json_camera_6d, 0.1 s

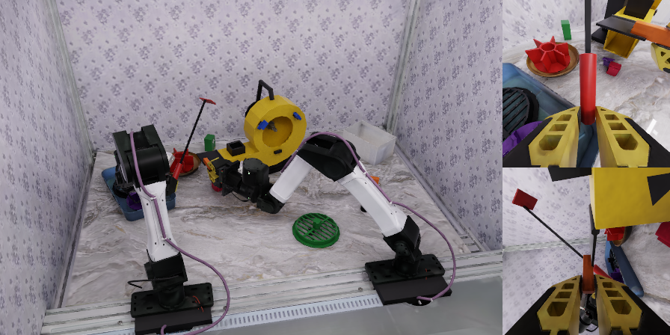R -126 -3 1394, -74 -42 52, -9 84 54, 14. L -250 50 1405, 46 5 88, 85 25 -46, 18. Camera 941, 0 -81 -58
{"right": {"position": [-0.126, -0.003, 1.394], "rotation": [0.662, -0.356, 0.660, -0.089, 0.837, 0.540], "gripper": 0.014}, "left": {"position": [-0.250, 0.050, 1.405], "rotation": [0.241, -0.968, -0.071, 0.852, 0.247, -0.461], "gripper": 0.018}}

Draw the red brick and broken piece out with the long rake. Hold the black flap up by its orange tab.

{"right": {"position": [-0.125, -0.005, 1.394], "rotation": [0.656, -0.355, 0.666, -0.093, 0.838, 0.538], "gripper": 0.000}, "left": {"position": [-0.274, 0.059, 1.365], "rotation": [0.302, -0.951, 0.061, 0.901, 0.264, -0.345], "gripper": 0.000}}
